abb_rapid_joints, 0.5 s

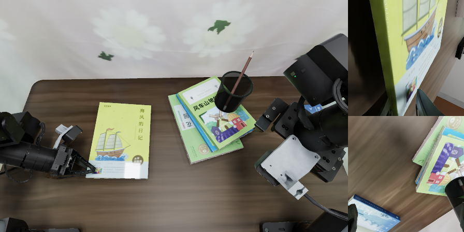R joints 31 68 67 -80 3 -106, 180 -223 190, 16 3 -99, 68 72 13, 98. L joints 10 98 36 -52 49 25, 171 220 34, -12 -79 -60, -1 -60 80, 24. Camera 55 -2 566, 46 -2 -89, -3 -100 1
T_ROB_R: MoveAbsJ [31.0,67.5,66.6,-80.0,3.4,-106.0], vmax, fine, tool0;
T_ROB_R: g_MoveTo 98.2;
T_ROB_L: MoveAbsJ [10.3,98.0,35.9,-51.6,49.2,25.3], vmax, fine, tool0;
T_ROB_L: g_MoveTo 24.4;

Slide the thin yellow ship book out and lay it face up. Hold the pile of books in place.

T_ROB_R: MoveAbsJ [31.4,66.3,66.2,-79.7,0.2,-107.6], vmax, fine, tool0;
T_ROB_L: MoveAbsJ [9.2,98.0,35.8,-50.4,47.6,22.8], vmax, fine, tool0;
T_ROB_L: g_MoveTo 24.9;
